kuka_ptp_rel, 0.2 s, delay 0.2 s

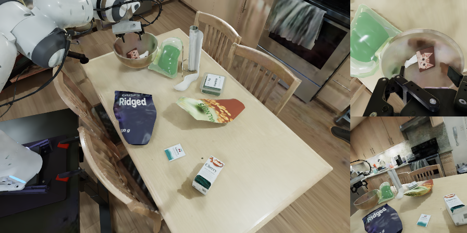R joints 16 50 38 -78 -32 130 -23, 563 545 208, 10 17 -98, -98 17 -7, 88. Camera 502 -491 915, 16 55 -82, 96 -28 0

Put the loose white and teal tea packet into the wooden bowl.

PTP_REL {A1 -5.15, A2 -4.39, A3 -0.22, A4 -6.83, A5 1.83, A6 2.57, A7 1.93}
GRIP(88.2)
